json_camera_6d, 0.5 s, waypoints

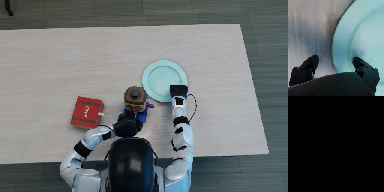R 152 16 1106, 1 40 92, -20 -90 39, 70, tips -13 42 132, -17 122 131, -47 40 57. L -55 97 949, 13 -46 88, 98 17 -5, 31, tips 3 65 123, 3 104 129, 45 46 56. Camera 1064, 1 -34 -94
{"right": {"position": [0.152, 0.016, 1.106], "rotation": [-0.980, 0.188, -0.068, -0.199, -0.898, 0.393], "gripper": 0.070, "thumb": [-0.013, 0.042, 0.132], "index": [-0.017, 0.122, 0.131], "middle": [-0.047, 0.040, 0.057]}, "left": {"position": [-0.055, 0.097, 0.949], "rotation": [0.125, -0.873, -0.472, 0.984, 0.169, -0.052], "gripper": 0.031, "thumb": [0.003, 0.065, 0.123], "index": [0.003, 0.104, 0.129], "middle": [0.045, 0.046, 0.056]}}

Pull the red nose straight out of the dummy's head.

{"right": {"position": [0.152, 0.017, 1.107], "rotation": [-0.980, 0.187, -0.068, -0.198, -0.897, 0.394], "gripper": 0.066, "thumb": [-0.013, 0.042, 0.132], "index": [-0.018, 0.123, 0.130], "middle": [-0.047, 0.040, 0.057]}, "left": {"position": [-0.056, 0.096, 0.949], "rotation": [0.127, -0.871, -0.475, 0.984, 0.169, -0.047], "gripper": 0.027, "thumb": [0.004, 0.064, 0.123], "index": [0.004, 0.105, 0.130], "middle": [0.045, 0.046, 0.056]}}
